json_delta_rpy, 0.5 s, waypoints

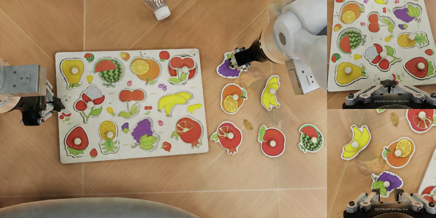R 519 -315 37, 8 3 -100, -34 94 0, 25. L 430 35 18, -1 -42 -91, -100 2 0, 0. Camera 300 -4 846, 15 -19 -97, -3 -98 18

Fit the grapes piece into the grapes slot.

{"right": {"position": {"x": -5.3, "y": -1.2, "z": -20.2}, "rotation": {"roll": 0.0, "pitch": 0.2, "yaw": -0.7}, "grip": 0.26}, "left": {"position": {"x": -0.1, "y": 0.0, "z": 0.0}}}
